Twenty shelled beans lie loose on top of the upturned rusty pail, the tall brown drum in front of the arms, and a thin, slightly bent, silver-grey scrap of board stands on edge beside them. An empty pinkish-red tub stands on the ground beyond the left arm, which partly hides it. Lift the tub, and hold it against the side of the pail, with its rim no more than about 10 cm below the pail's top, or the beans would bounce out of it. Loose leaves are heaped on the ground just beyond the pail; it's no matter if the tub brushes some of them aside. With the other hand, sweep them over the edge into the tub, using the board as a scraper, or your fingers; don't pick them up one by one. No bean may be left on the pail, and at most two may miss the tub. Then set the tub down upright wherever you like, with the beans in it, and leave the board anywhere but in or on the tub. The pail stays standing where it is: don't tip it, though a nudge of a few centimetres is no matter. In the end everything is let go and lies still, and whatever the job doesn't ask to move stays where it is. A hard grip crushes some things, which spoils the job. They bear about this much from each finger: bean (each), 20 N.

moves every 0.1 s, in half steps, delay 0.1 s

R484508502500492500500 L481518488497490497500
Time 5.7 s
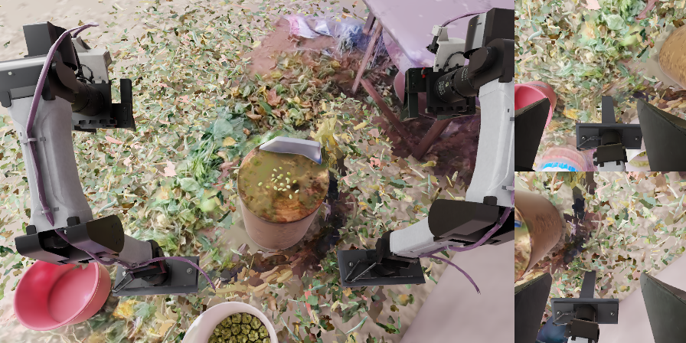C562 R593637359497587549600501504087 L416635351498587550600500504087

R468516504500486500500 L460536477496482494500
R443528507500472500500 L431560458493466491500
R426532506502464501500 L417570444496458488500
R419530503502458501500 L410576436495454485500
R416528500504456502500 L410580436495454485500
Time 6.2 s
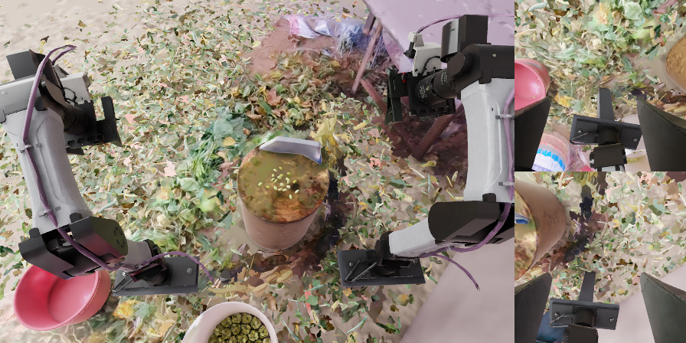C562 R582643362489588546598501520087 L400650342491591540595496531087

R415528501504454502500 L412582440494456484500
R416530500504454502500 L414584440494456484500
R418530500504452502500 L415586439495456485500
R418530500504452502500 L417594435496456483500
R418532500504452502500 L424600427495454481500
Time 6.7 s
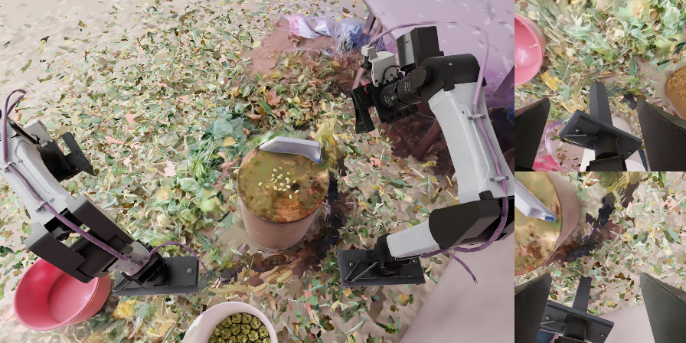C562 R566650364476588542588501547087 L379670327486595529576491565087

R417536502502452501500 L432600424497454481500
R419542503497452501500 L438600420499454482500
R418546505497452501500 L444600416501454483500
R418546505497452501500 L453600411501454481500
R416544504497452501500 L458600409503452482500
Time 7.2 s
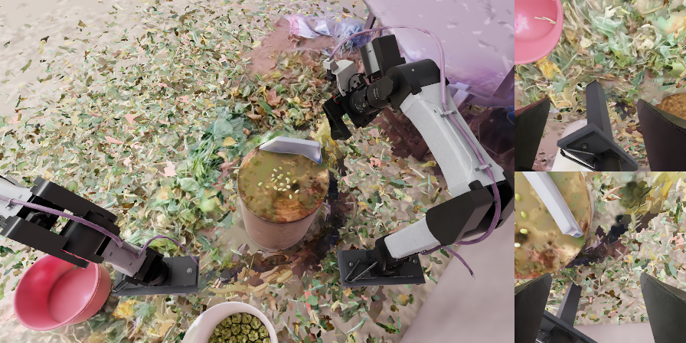C562 R550657366465587535571500571087 L364692307487597520547488588087

R414544503497450501500 L466600406505452483500
R414544503499450502500 L471600403507452483500
R412542504501450503500 L478600402509452484500
R412538504501450503500 L481598401510452487500
R420532506501456503500 L485598401510452487500
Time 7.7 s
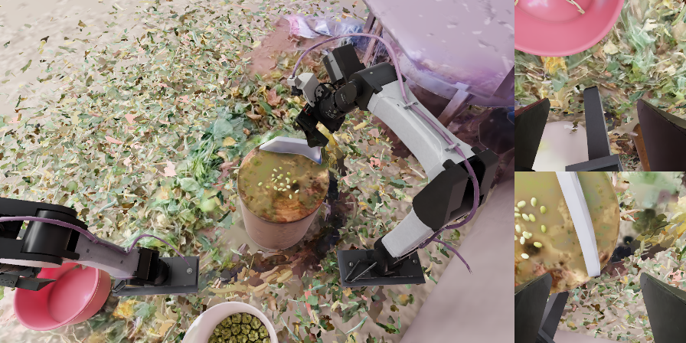C562 R534667367458588521547502588087 L357714284490598517512484598087

R427522509503460503500 L485598401510452487500
R442508510506468507500 L482598402510452487500
R450500510506474507500 L472594400511450489500
R463496506506480507500 L460576410508456497500
R470494505504484506500 L458562420506462500500
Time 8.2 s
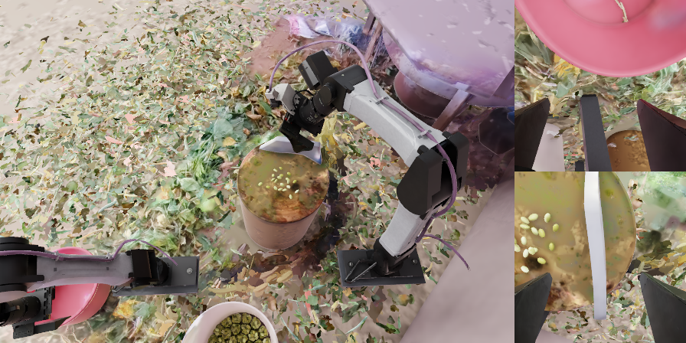C562 R525672368455588513532502595087 L356736262496598518475482595087

R477492503504488506500 L463542443506474502500
R479492504504492506500 L465532455504480502500
R480492502502492505500 L470518472503486503500
R482492501502494505500 L474512480502490505500
R482492501502494505500 L479504489502492505500
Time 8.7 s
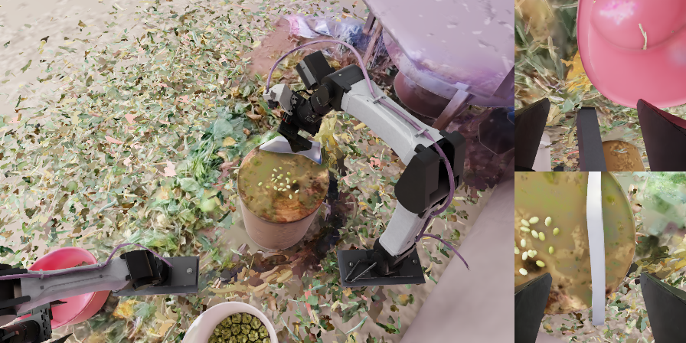C562 R524672368454588513529502596087 L354744254496598519463481591087

R487494501503494503500 L478502491502494505500
R490494502 L479500493502496505500
R495498502 L479498493502496505500
L481498494502496505500
L481498494502496505500
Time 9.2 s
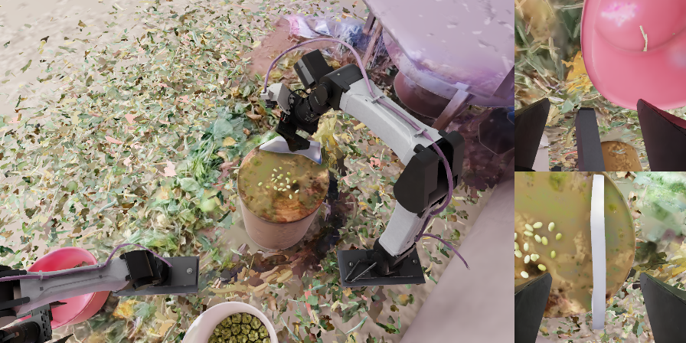C562 R522671368452587512527501596087 L353744253496598518462481591087

L486500496502498505500
L492500499
L494500500
L496500500
hold
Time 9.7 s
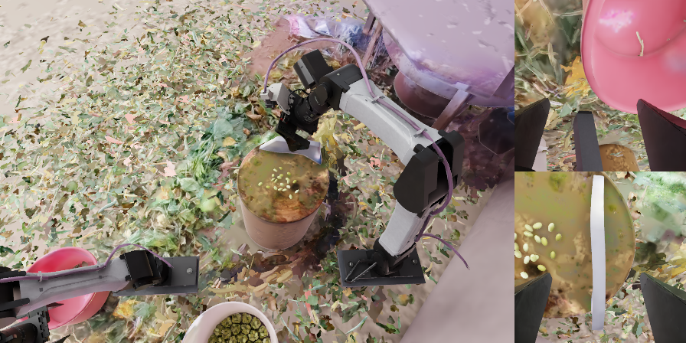C562 R522671368452587512527501596087 L351744253493598519462480590087

hold
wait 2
R496516500498502499494 L498520504500500500494
R490534504498500499494 L498540510500500500494
R483564504496502498486 L500572520502500496486
R482592497493502497490 L503590529502500496489
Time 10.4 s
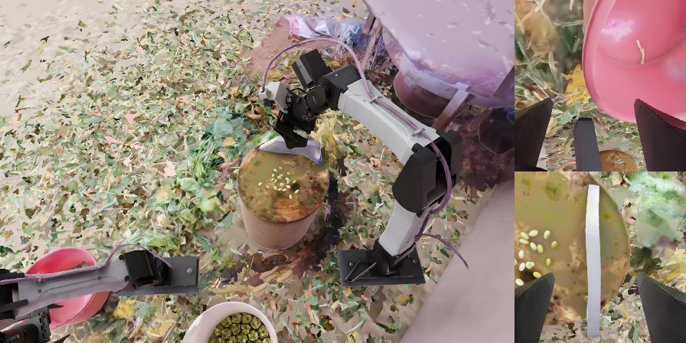C562 R519673371450585515526498597077 L350750252491598518461480590077

R487598490490502494484 L504588532502500494484
R493588486488504493489 L502572531502502494489
R498564488492506494494 L497550523501502498494
R502550490492506494500 L493536517
R506538490493506495500 L495520513
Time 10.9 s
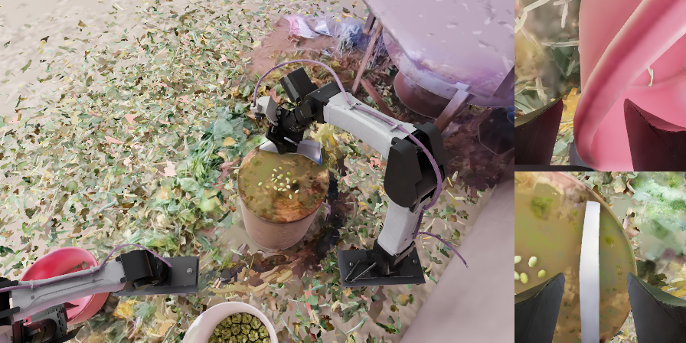C562 R514687372450585513524499597061 L350765256493598519461480590061

R510532491493506495500 L497514512
R512526488493506495500 L498506510
R513522490494506493500 L498502510
R514522488492506492500 L498500510
R514520488494506493500 L498500510
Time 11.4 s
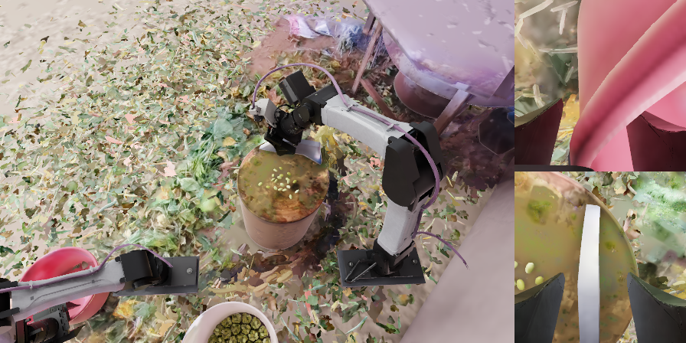C562 R514688372450585513524499597061 L350767256493598519461480590061

R513518490493506495500 L498500510
R513516490493506495500 L499500508
R509508495 L500500506
R507506499
R505504498
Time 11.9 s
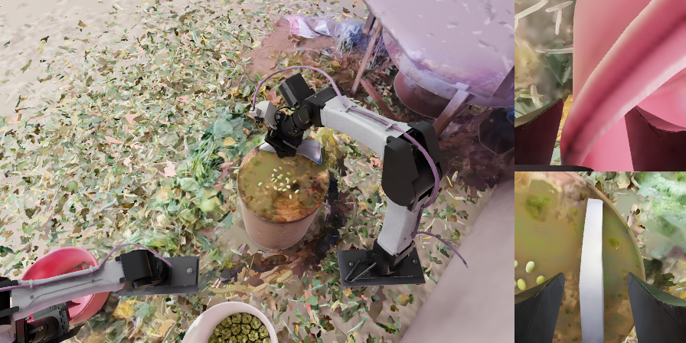C562 R515690371452587512527501596061 L350767257493598519461480590061

R503502499
hold
hold
hold
R500500500500498500460 L502500501501500498460
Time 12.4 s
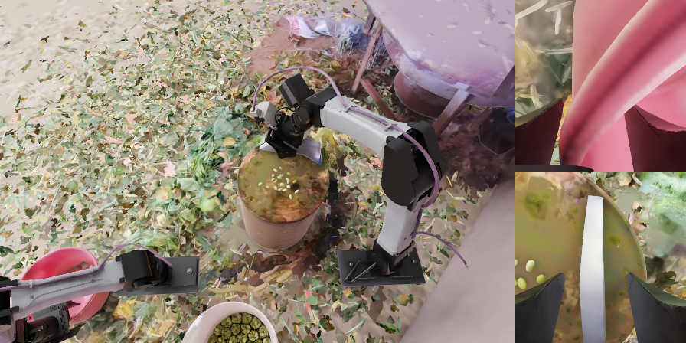C562 R515691371452587512527502596061 L350767257493598519461480590061

R500500500502498501460 L502500501500500500460
R499500502502500501460 L500500500500500500460
R499498502502498501478 L500500504503500499478
R499496502502498501483 L498498504504496502486
R499496502502498501483 L498498506504500502487
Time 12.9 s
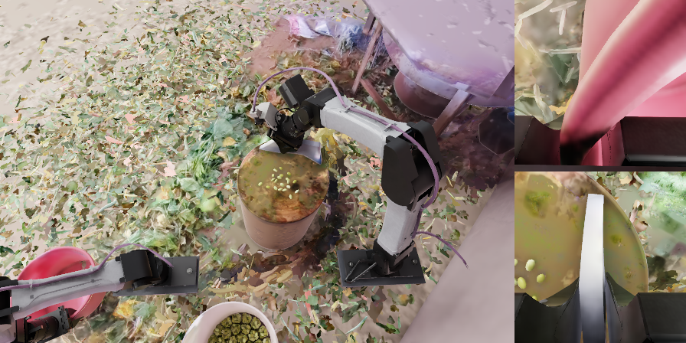C562 R516691370453587511527502596018 L350767257494598517461482590013

R499496502502500501483 L500498506504500502487
R499496502 L500498506504500502487
R499486502 L500478506
R499474502 L498460506506500502490
R498452504 L496426505507500503490
R498430506 L494390504508500506490
R496424500508512506490 L475362503506502516490
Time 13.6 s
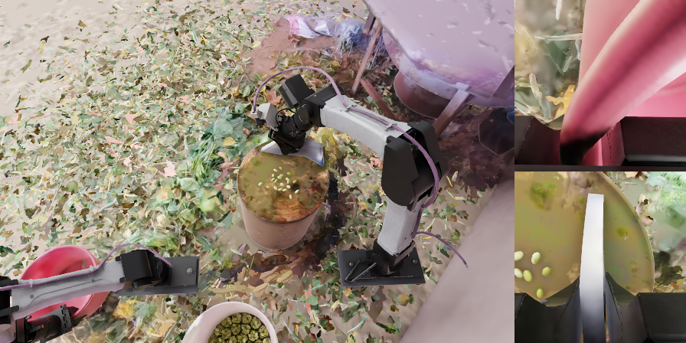C562 R517689368455589508527505596018 L356764259502598521459482590013

R498428490510526506490 L455346499504506526490
R507440468509540504490 L469352528505518524490
R513448453508548506490 L494366560507530520490
R517458449507554505490 L525398601507548514490
R521468450505558504490 L542422632508562512490
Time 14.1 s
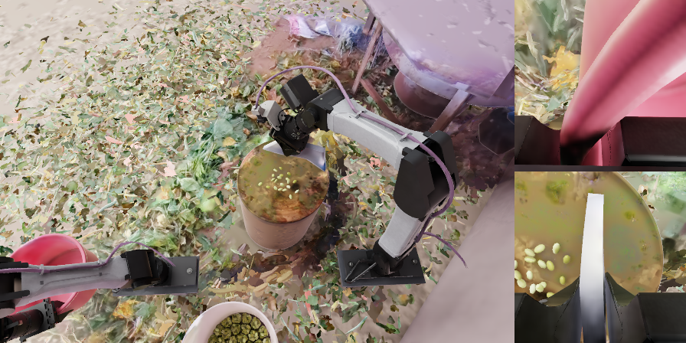C562 R519684362458589518544503590018 L355741265499598521470479593013

R521472455504560502490 L549436642508568512490
R520472456505562504490 L553442639509566510490
R521470459507562505490 L551444627508564512490
R521470459507564505490 L553448622510562513490
R521472459507564505490 L563454615511562511490
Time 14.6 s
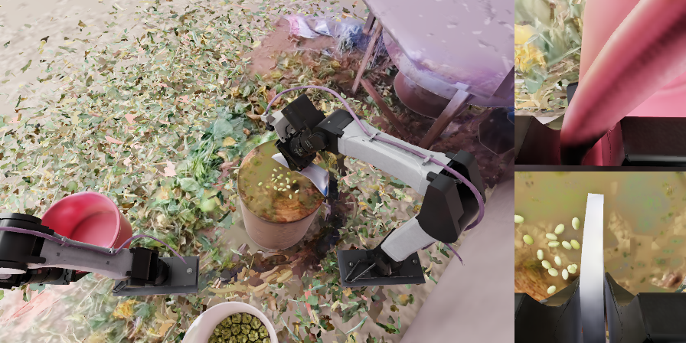C562 R523684350467590530571502571018 L369733293509597521514478597013

R521474459507564505490 L569460611510564508490
R526476459507564503490 L576468603510564506490
R525476461509564504490 L578472598510562506490
R525476461509564504490 L583476587511562505490
R524478462510566506490 L585480583511562505490
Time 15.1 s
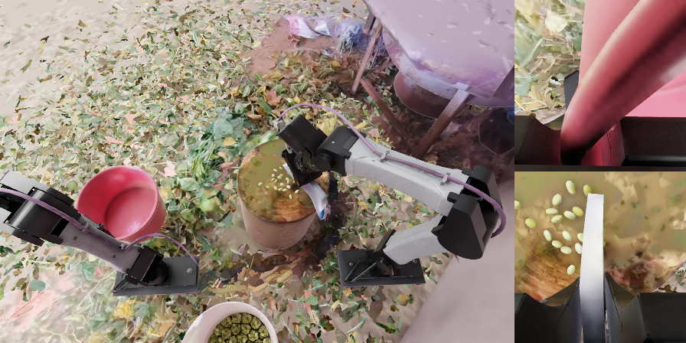C562 R527683339482591537590500544018 L386731314518597516554477581013

R522478462510566506490 L584482574511562505490
R522478462512566507490 L586484568512562503490
R522478464512566507490 L585486557512560503490
R522478464514566508490 L584490548513560501490
R514488478515554511490 L586492534511562500490
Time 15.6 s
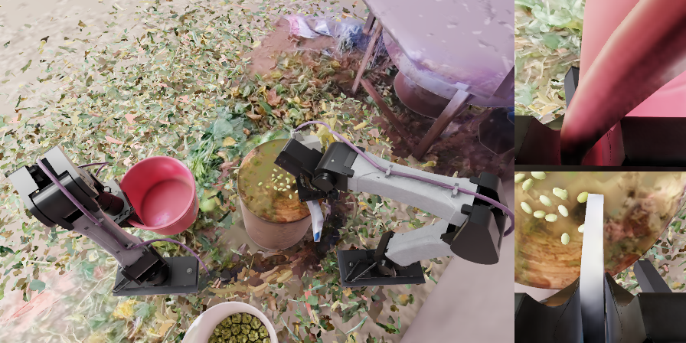C562 R532683327500592540599495511018 L404731326523597507583477550013

R506498492516540513490 L585494525512562498490
R506502502513528510490 L576494516512556498490
R505498504512520507490 L564494514512548498490
R501492507512514507490 L547492513512536498490
R499490508512510507490 L536490513512528498490
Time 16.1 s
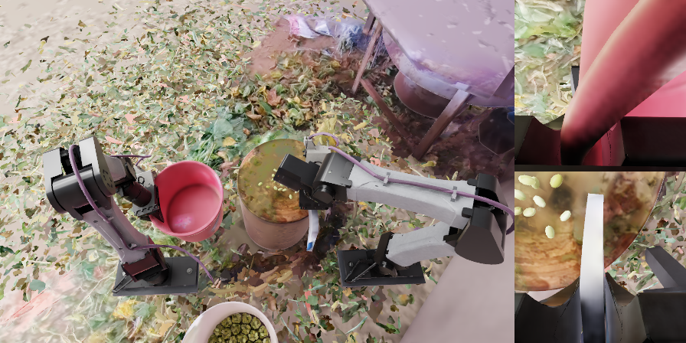C562 R533686325505591542600497495018 L419732328524597498596476517013

R498486510510508506490 L524488510510518498490
R500484511510506506490 L518488508510514498490
R501484509511504505490 L512488507510508498490
R501484509511504505490 L508488506508506497490
R501486509509502504490 L506486507508506497490
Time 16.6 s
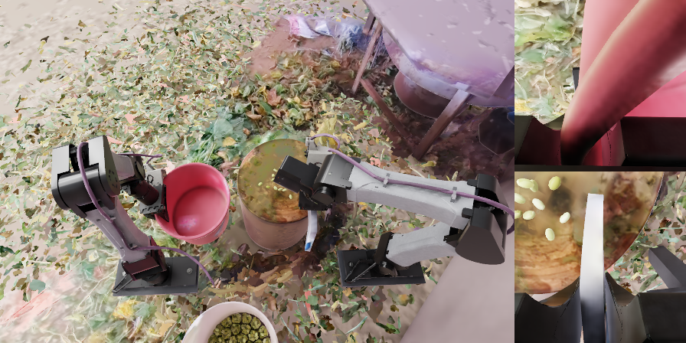C562 R533686325505590544600498492018 L422733328524597497597476511013

R500490506506502502490 L505486509510506498490
R500496504 L506488511510506498490
L507488509508504497490
L507492505506502496490
L506496502
